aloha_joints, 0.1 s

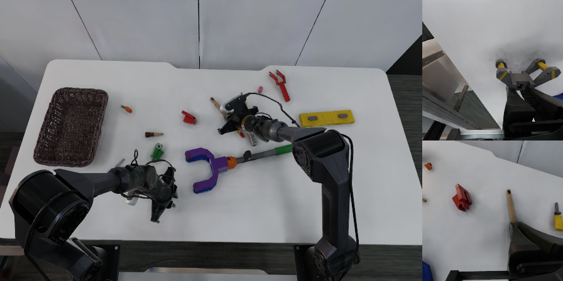R joints 21 133 -73 -38 -13 26, 488 -77 19, 58 42 -70, 58 -82 -1, 9. L joints -37 101 -34 -33 24 -82, 172 114 39, -7 -25 -97, 97 -25 0, 20. Camera -9 15 903, 41 -3 -91, -1 -100 3
[-0.637, 1.762, -0.596, -0.582, 0.422, -1.423, 0.21, 0.360, 2.313, -1.282, -0.667, -0.234, 0.450, 0.09]

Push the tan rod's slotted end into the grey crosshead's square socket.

[-0.641, 1.794, -0.586, -0.633, 0.391, -1.364, 0.00, 0.360, 2.313, -1.282, -0.667, -0.234, 0.450, 0.00]
